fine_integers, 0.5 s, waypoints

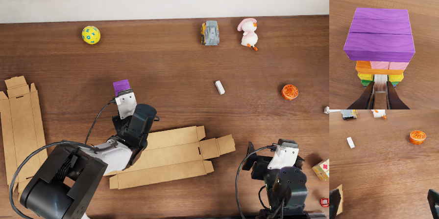R 212 -267 116, 88 -11 -47, -15 -99 -4, 100. L 379 136 56, 81 22 -54, 27 -96 2, 14. Camera 33 30 896, 37 -1 -93, -3 -100 0
21235,-26740,11645,26497,-2338,15947,9960,37910,13612,5586,-26340,-3705,-14423,1384

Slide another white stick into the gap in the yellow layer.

21237,-26740,11653,26491,-2350,15963,9960,37960,13688,5394,-26269,-3707,-14298,3832
